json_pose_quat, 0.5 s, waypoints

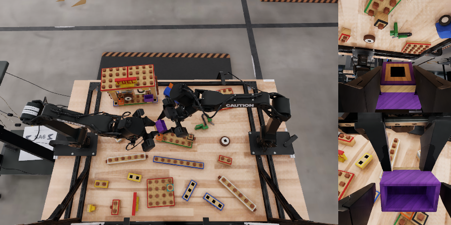R 21 45 226, -27 74 -61, 94 34 0, 66. L 12 70 209, 27 -75 -60, 94 34 0, 31. Camera -296 6 1050, 42 1 -91, 0 -100 -1
{"right": {"position": [0.021, 0.045, 0.226], "rotation": [0.360, -0.514, -0.736, -0.254], "gripper": 0.066}, "left": {"position": [0.012, 0.070, 0.209], "rotation": [0.365, 0.515, 0.732, -0.258], "gripper": 0.031}}

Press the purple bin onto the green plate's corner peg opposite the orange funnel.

{"right": {"position": [0.020, 0.047, 0.224], "rotation": [0.363, -0.513, -0.734, -0.255], "gripper": 0.038}, "left": {"rotation": [0.364, 0.515, 0.732, -0.258], "gripper": 0.018}}
